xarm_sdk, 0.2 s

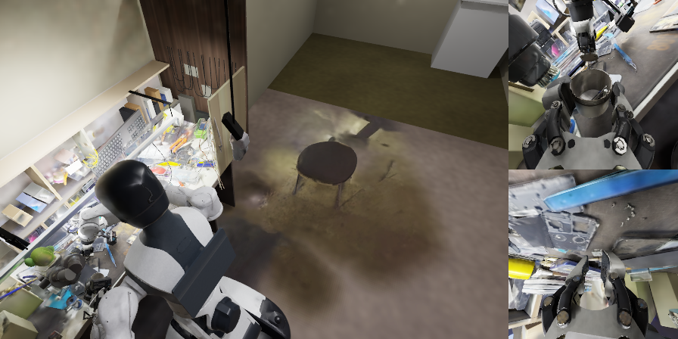R 476 141 20, 24 33 -92, -79 61 1, 20. L 300 208 64, 88 -47 -9, -45 -72 -53, 59. Camera -526 269 1293, 33 -59 -74, -87 -49 0
right.set_servo_cartesian([476.4, 141.0, 19.9, 179.3, 23.8, -127.9])
right.set_gripper_position(142)
left.set_servo_cartesian([299.9, 208.2, 63.9, -100.0, -57.4, -110.0])
left.set_gripper_position(418)

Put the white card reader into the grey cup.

right.set_servo_cartesian([478.5, 140.7, 21.9, 178.8, 24.2, -128.1])
right.set_gripper_position(152)
left.set_servo_cartesian([300.0, 208.3, 63.7, -100.1, -57.4, -109.9])
left.set_gripper_position(341)
